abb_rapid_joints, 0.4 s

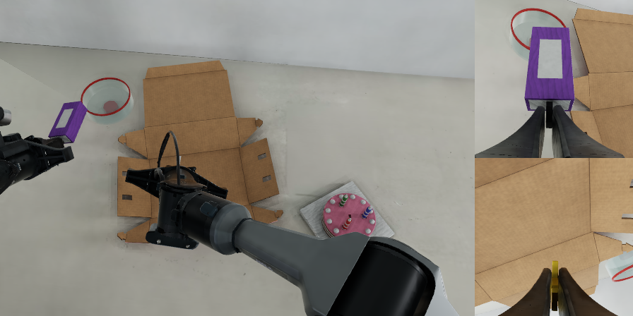R joints 61 123 -90 -43 35 -84, 338 120 91, 59 23 -77, 0 96 29, 4. L joints 19 82 -33 -91 25 92, 352 328 150, 76 -16 -63, 2 -96 27, 5. Camera 21 -21 713, 51 5 -86, 9 -100 0
T_ROB_R: MoveAbsJ [60.7,123.0,-89.8,-43.4,35.0,-83.7], vmax, fine, tool0;
T_ROB_R: g_MoveTo 3.7;
T_ROB_L: MoveAbsJ [19.0,81.6,-32.6,-91.4,24.6,92.4], vmax, fine, tool0;
T_ROB_L: g_MoveTo 4.8;

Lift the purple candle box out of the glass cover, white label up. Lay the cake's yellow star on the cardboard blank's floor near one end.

T_ROB_R: MoveAbsJ [61.8,129.1,-96.0,-43.0,34.6,-88.7], vmax, fine, tool0;
T_ROB_R: g_MoveTo 0.0;
T_ROB_L: g_MoveTo 0.6;
